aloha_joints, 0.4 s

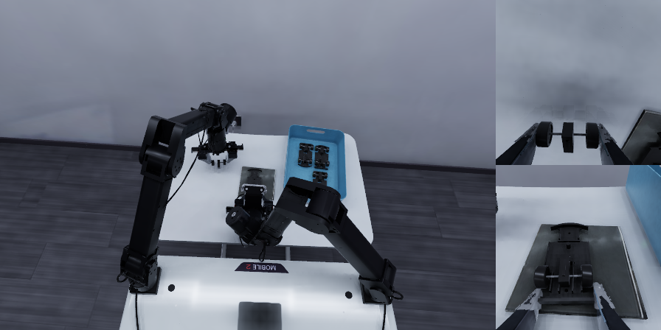R joints 66 136 55 36 59 40, 301 23 16, 92 -1 -40, -1 -100 0, 49. L joints -21 134 102 -57 -3 -27, 417 151 44, -1 3 -100, 11 -99 -3, 51. Camera -169 36 938, 54 1 -84, 4 -100 1
[-0.368, 2.344, 1.783, -0.993, -0.045, -0.472, 0.58, 1.160, 2.366, 0.962, 0.623, 1.026, 0.699, 0.56]

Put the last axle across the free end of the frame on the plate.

[-0.497, 2.417, 1.949, -1.125, -0.008, -0.541, 0.45, 1.160, 2.366, 0.962, 0.623, 1.026, 0.699, 0.44]
